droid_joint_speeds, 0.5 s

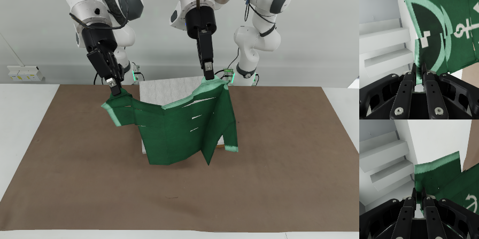R joints -7 -3 23 -100 21 160 92, 708 -184 514, 82 36 -45, -54 20 -82, 12. L joints -26 14 -21 -70 57 119 37, 672 40 534, 86 15 -48, -50 11 -86, 11. Camera 1059 -38 880, -59 1 -81, 0 100 2

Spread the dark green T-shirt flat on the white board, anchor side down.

[0.02, -0.37, -0.04, -0.31, 0.25, -0.40, -0.12, 1.00, 0.00, -0.34, -0.03, -0.38, -0.37, -0.23, -0.02, 1.00]
